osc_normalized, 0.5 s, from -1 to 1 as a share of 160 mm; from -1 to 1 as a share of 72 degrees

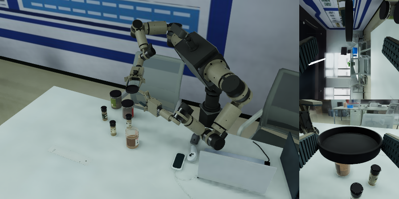R 482 22 301, 49 86 -17, 87 -50 -1, 74. L 475 134 292, 34 -94 0, 0 0 -100, 76. Camera 927 1531 1276, -29 -77 -56, -94 35 0

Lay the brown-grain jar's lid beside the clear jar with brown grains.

[-0.010, 0.073, -0.150, 0.001, -0.001, -0.013, 0.12, -0.016, 0.046, -0.005, -0.038, 0.102, 0.005, -1.00]
